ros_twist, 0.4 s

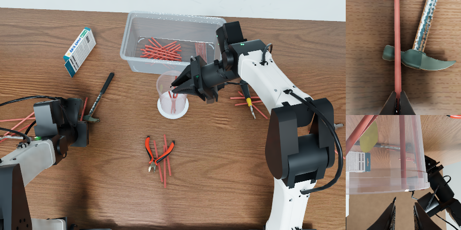R 393 2 154, -9 86 -51, -100 -10 2, 19. L 315 286 26, 54 -2 -84, -2 -100 1, 3. Camera 1 -2 858, 40 1 -91, 4 -100 0

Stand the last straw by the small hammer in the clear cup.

right_twist: {linear: {x: -0.012, y: -0.098, z: 0.023}, angular: {x: -0.13, y: -0.03, z: 0.03}}
right_gripper: {position: 0.024}
left_twist: {linear: {x: 0.032, y: 0.007, z: 0.092}, angular: {x: 0.03, y: -0.12, z: 0.00}}
left_gripper: {position: 0.000}
